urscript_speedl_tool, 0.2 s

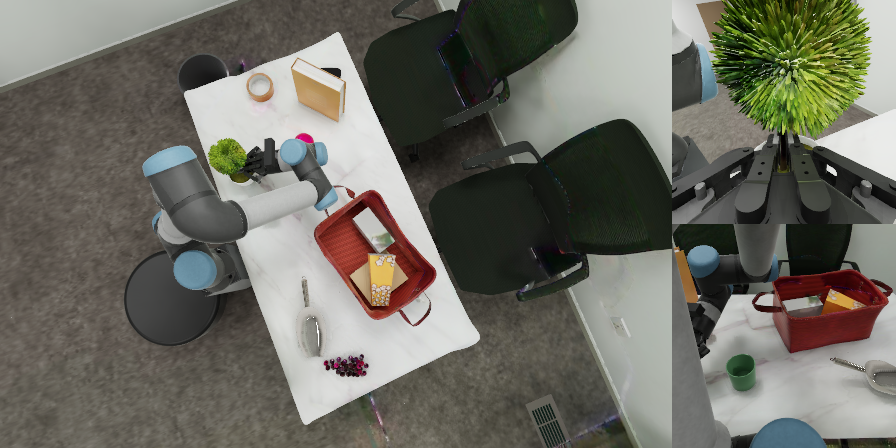R -321 1389 338, -95 29 -9, -4 17 98, 6. Camera 1508, 0 99 11, 100 0 0

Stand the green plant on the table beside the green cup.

speedl(in_tool([0.002, -0.003, -0.007, 0.00, -0.02, 0.01]), a=5)
rq_move(254)
